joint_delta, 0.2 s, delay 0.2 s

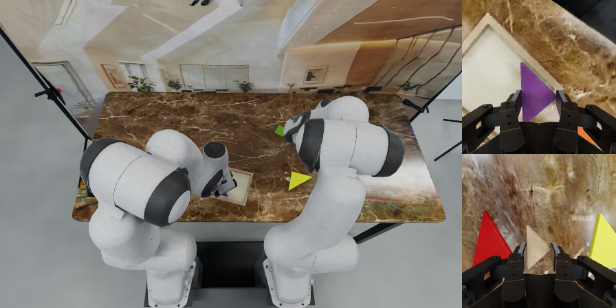R joints -7 16 -8 -139 6 155 38, 472 -351 59, 0 0 -100, -98 21 0, 30. L joints -3 0 -28 -166 0 165 75, 294 49 56, 0 0 -100, -50 87 0, 44. Camera -139 9 1144, 48 -1 -88, -1 -100 1

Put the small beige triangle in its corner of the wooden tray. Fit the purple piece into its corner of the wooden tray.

R500500500500500500500470 L509533509506566525454460
